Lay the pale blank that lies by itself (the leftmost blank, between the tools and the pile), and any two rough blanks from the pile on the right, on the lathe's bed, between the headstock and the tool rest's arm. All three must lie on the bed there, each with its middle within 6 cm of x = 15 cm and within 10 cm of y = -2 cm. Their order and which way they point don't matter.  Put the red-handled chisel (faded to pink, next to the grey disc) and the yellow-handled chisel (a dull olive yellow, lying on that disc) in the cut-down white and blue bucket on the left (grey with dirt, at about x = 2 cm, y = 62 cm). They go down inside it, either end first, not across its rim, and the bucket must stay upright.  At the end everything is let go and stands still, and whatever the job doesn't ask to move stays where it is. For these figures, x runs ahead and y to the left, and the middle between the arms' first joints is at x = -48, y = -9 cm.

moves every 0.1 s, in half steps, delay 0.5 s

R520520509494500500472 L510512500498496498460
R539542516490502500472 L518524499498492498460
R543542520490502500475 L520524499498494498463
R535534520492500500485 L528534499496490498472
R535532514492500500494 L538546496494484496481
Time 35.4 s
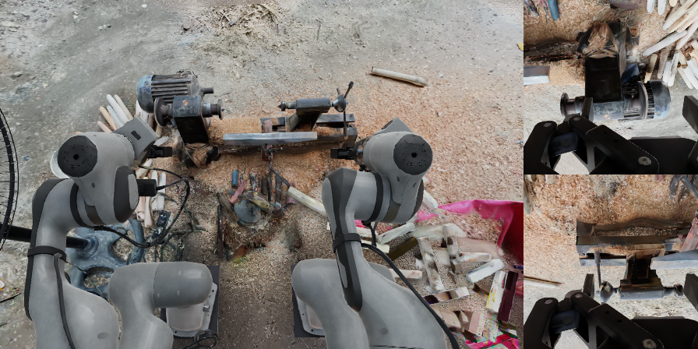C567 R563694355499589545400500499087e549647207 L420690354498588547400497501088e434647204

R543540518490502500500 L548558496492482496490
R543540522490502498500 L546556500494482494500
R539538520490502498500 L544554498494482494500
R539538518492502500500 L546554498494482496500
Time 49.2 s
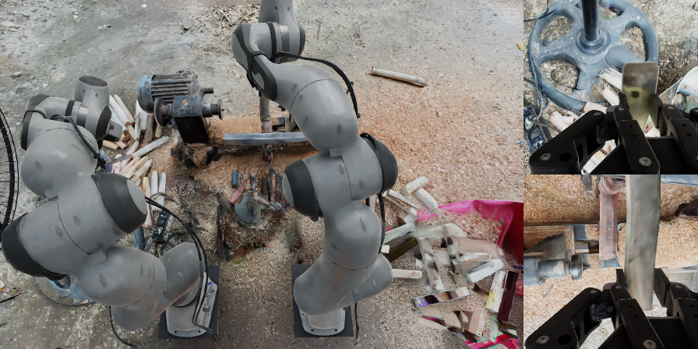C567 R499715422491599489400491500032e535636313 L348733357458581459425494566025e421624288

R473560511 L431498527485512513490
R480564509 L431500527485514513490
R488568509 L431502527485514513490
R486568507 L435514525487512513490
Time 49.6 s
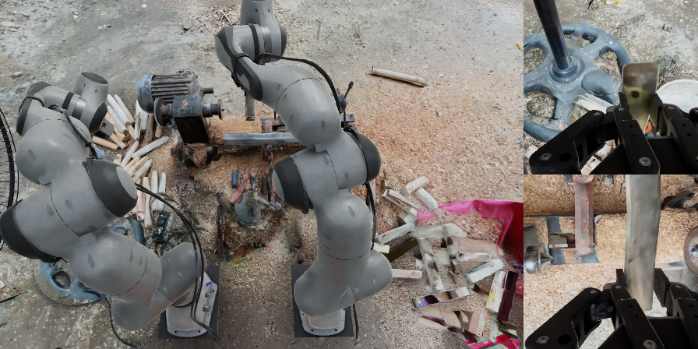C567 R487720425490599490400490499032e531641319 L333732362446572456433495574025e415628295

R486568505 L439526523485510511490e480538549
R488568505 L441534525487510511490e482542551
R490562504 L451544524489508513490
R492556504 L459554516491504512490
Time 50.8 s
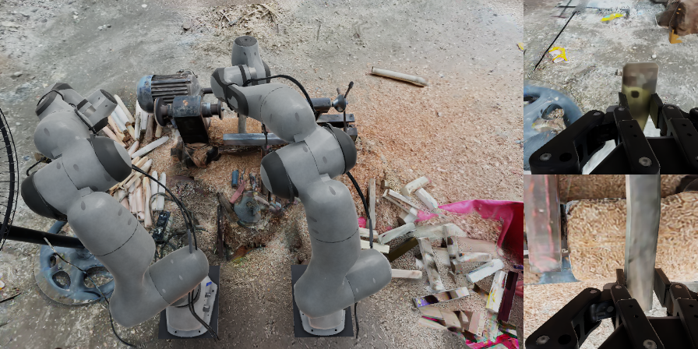C567 R478759428491599490400491500032e525654328 L300749374423543453448500586025e400651319

L492530502496500504490
L492518504
L494514504
L494516502
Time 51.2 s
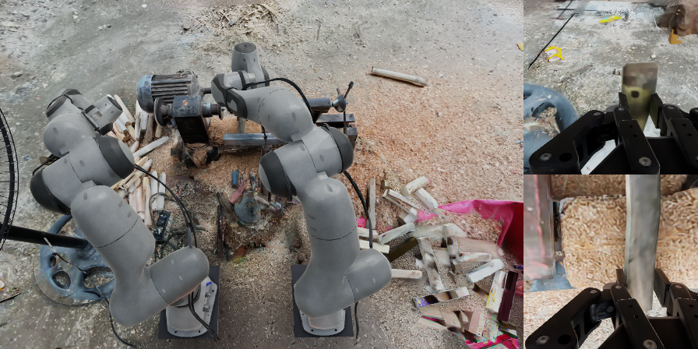C567 R478764428491599490400491500032e524656330 L298757375421539453448500586025e397658324

L494516502498500502490
L496518502
L496518502
L498508500
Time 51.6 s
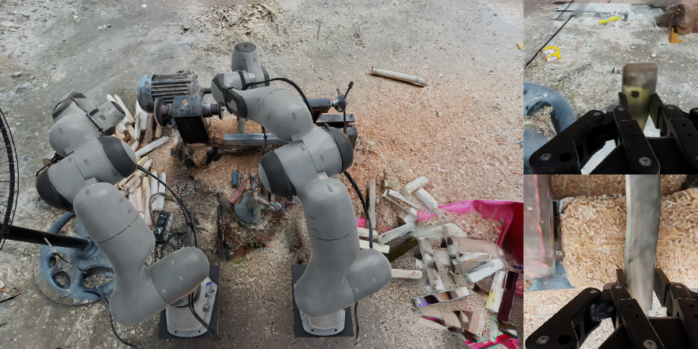C567 R478764428491599490400491500032e524656330 L297763376420537452448500586025e396663326

hold
hold
hold
hold
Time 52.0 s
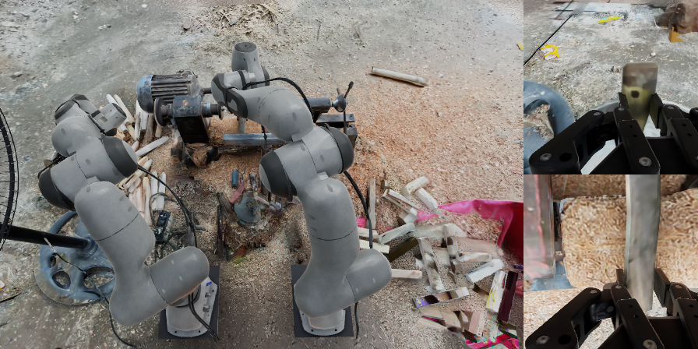C567 R478764428491599490400490500032e524655330 L296766376420536452448500586025e396666328

R500490500500500502515 L506498504498502500517
R500482500500500502515 L514496509498500500517
R508446498500500500516 L539476518504500494517
R512422493500500500509 L557458525509498486511
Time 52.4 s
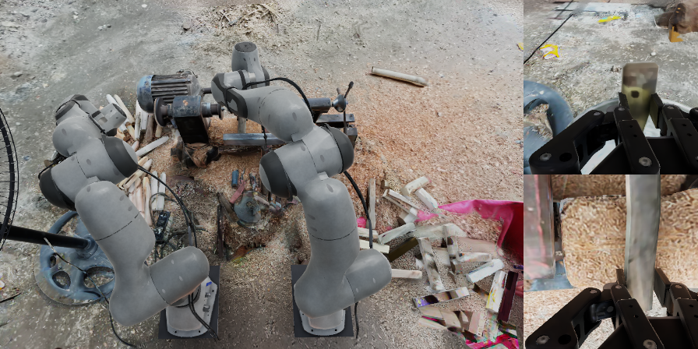C567 R478764428491599490400490500032e524655330 L296766376420536452448500585025e395666328

R514412493 L557460511509498482500
R516426493 L546482494507496486500
R514440497 L541508484505496488500
R508456500 L532504492505496490500
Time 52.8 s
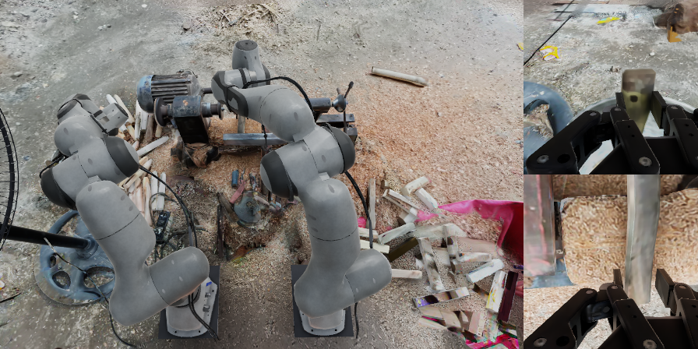C567 R478760428490599490401490500042e525654329 L298766377420536452449500586035e397665328

R510448498 L538492490507496488500
R512444495 L545498480507494486500
R516430495 L557504471507494484500
R512448495 L543502482505494490500
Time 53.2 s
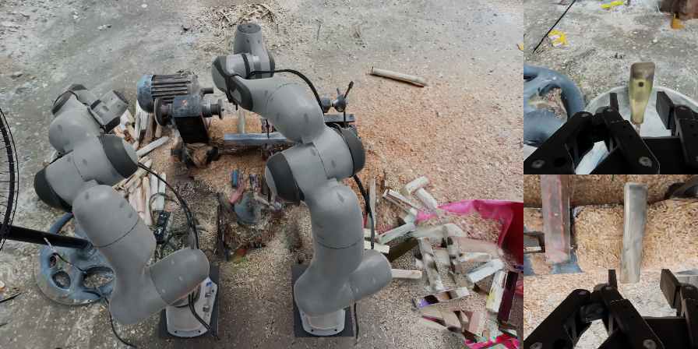C567 R480744427489599490401489499047e527647324 L308759379425546453447500585042e400656324

R520458493 L545502482507494488500
R529458489 L557504475509492484500
R535446484 L563500473511492481500
R547458476500500498500 L561494473511492483500
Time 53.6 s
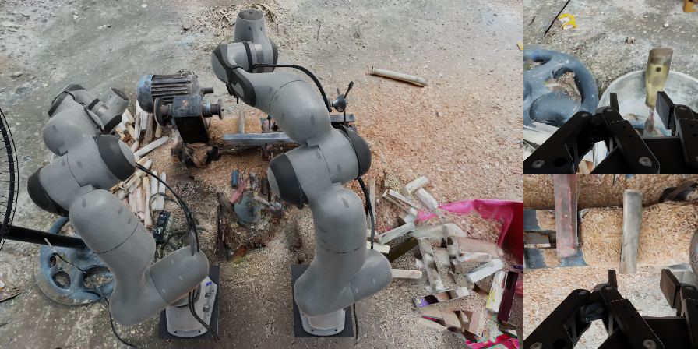C567 R482732427489599490401489499047e529644322 L316758377431554453444501583042e401651320

R555480473502502496500 L563502473509492482500
R555490473 L561504473509494482500
R555492471 L559500475509494484500
R559502469502502500500 L559500475509492484500
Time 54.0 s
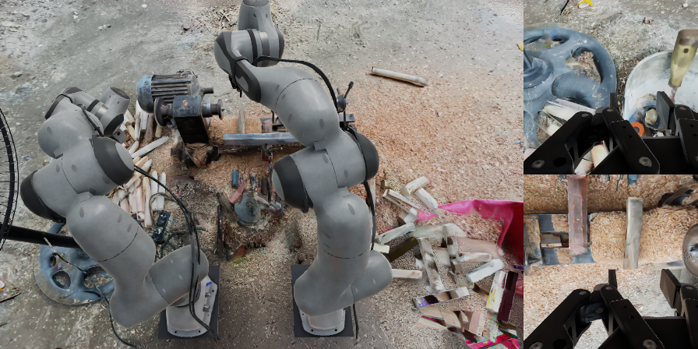C567 R487721425489599490401489500047e532640318 L327758372439563452440502580042e404645315

R567510471 L563502475509492482500
R566506467504502498500 L563500475511492481500
R562504467 L561498473511492483500
R562506467 L563500473509494484500
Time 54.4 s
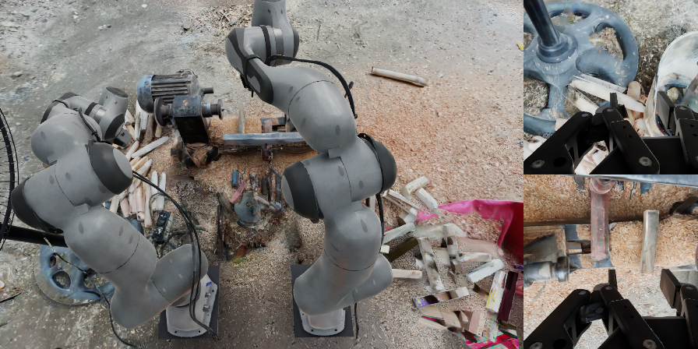C567 R497715420491599491400491500047e536634311 L339758367449573454436504577042e407638308

R565508469504502498500 L563500477509494484500
R565506469 L563500477509492482500
R562506467 L561500477509492482500
R564506467502502500500 L563502479509492484500
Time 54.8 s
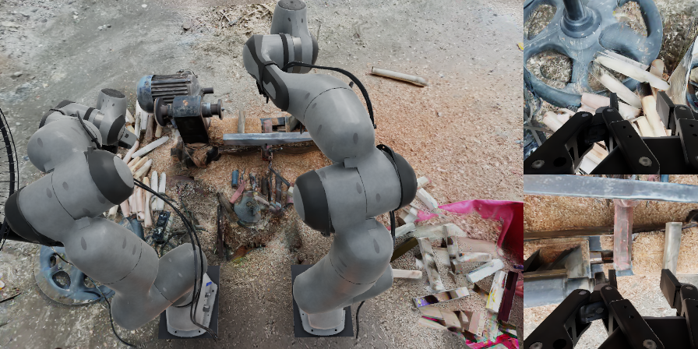C567 R510715413491599492400491502047e541628302 L351758362461581457432507573042e411632301

R567506469 L565506483509494486500
R562506467504502498500 L567506483509494486500
R563506469 L565506485507492486500
R565506469504502498500 L563506487507492486500
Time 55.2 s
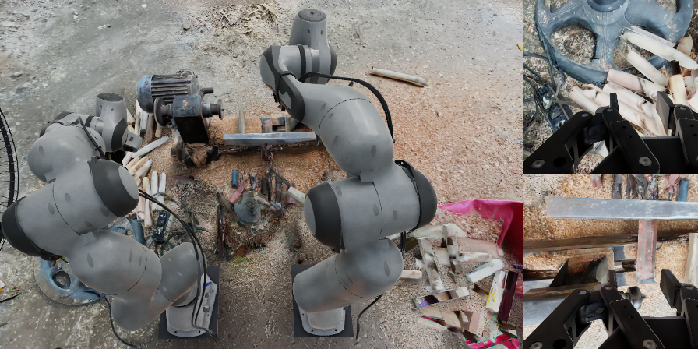C567 R523716406492599493400493502047e545625294 L364757357473588460430510570042e417628294

R565506469 L564508491507494488500
R565506469 L566512491507494488500
R562506467504502498500 L568512491505494490500
R565506469 L566512495505494490500
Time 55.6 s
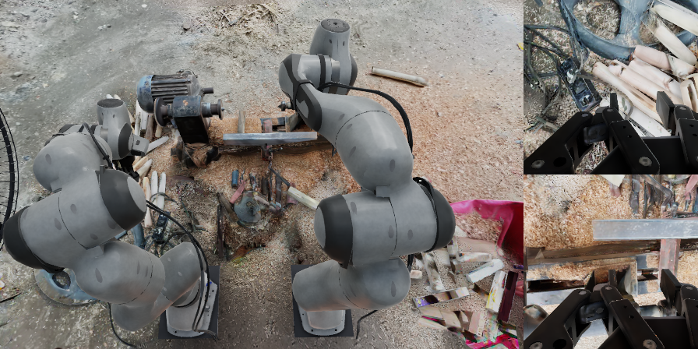C567 R537716399493600494400493504047e549622286 L377758354484592464427514567042e422624289

R562508467 L564514499505494490500
R565512469502502498500 L564514499505494490500
R565516471 L564516499505494490500
R561520469504500498500 L564516501506494492500
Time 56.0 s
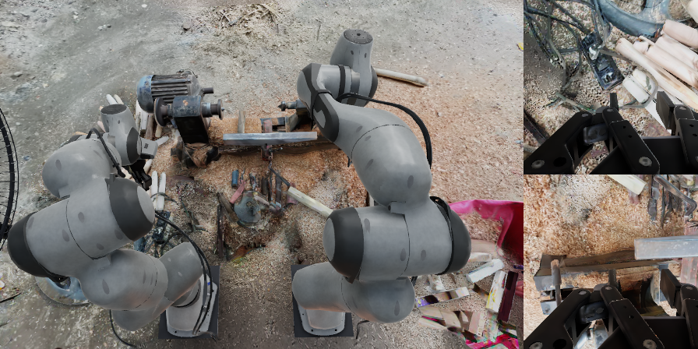C567 R550717393494600496400494505047e552621279 L390760352494594468425517564042e426623285

R559524469 L562518503504494494500
R561528469504502498500 L562520505504494494500
R557534471 L562522507504494494500
R555536473504502498500 L562522507504494492500
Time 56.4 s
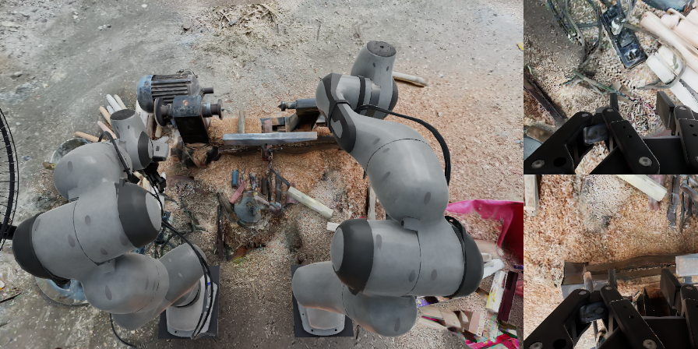C567 R564719386495600497400495506047e554620273 L403763351502596471424520562042e429622284

R553540473 L565522509502494494500
R551546475504502498500 L565520509502494494500
R547550478 L563522509504494494500
R545554480504502498500 L560522507504494492500
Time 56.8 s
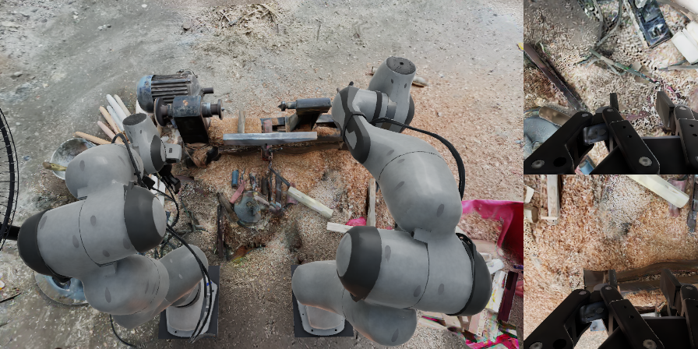C567 R576724379496600499400496507047e555620268 L416766351507596473423522559042e431622284

R543556482 L560522505504494494500
R541558482502502498500 L562522507502494494500
R539560482 L564522507504494494500
R539562484502502498500 L563522509504494492500
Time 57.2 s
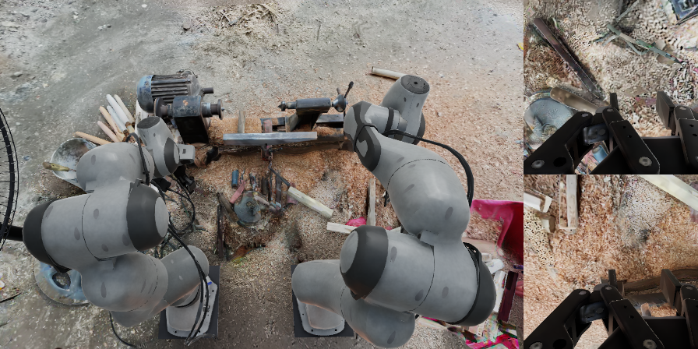C567 R586732374497600501400497508047e557620267 L429770353513596475421525557042e432623286

R537562482504502498500 L563522509504494494500
R535560482 L562522507502494494500
R533562484504500498500 L561528511502494494500
R533564488 L557532513504494492500
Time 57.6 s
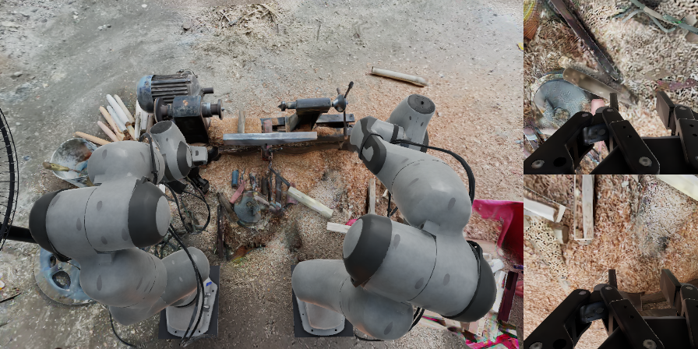C567 R595743369498600502400497510047e558620271 L441775354518596477421528554042e432624290

R529562489502502498500 L551532516504494494500e502518542
R520540493 L532520508e507512526
R516528495 L526516509502498496500
R512526495502502500500 L519518511
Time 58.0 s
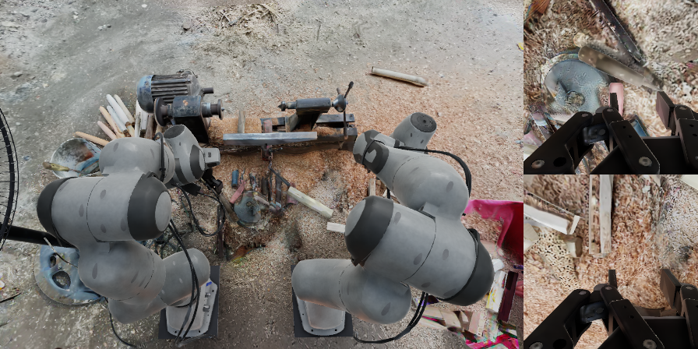C567 R602755365499600503401499510047e559621278 L454779355523595480420530552042e432625295

R516534493 L519524511502498496500
R512530495 L520518509
R508520498 L516510507502496498500
R508514498 L512508505
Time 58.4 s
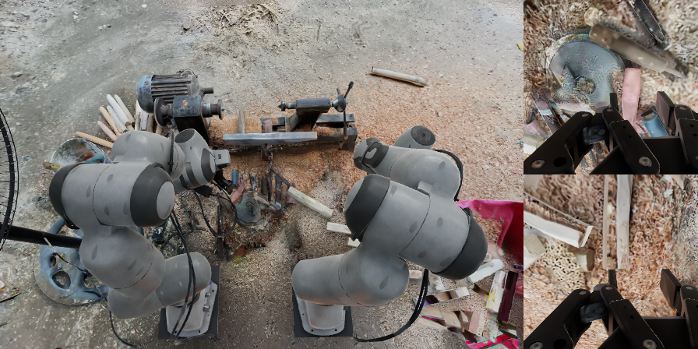C567 R607766363500600504401499511047e560623287 L463784357526595482419532550042e432629302

R508516498502500498500 L510510505
R508516500 L510510505
R508516498 L512510507500500498500
R508514498 L510510505
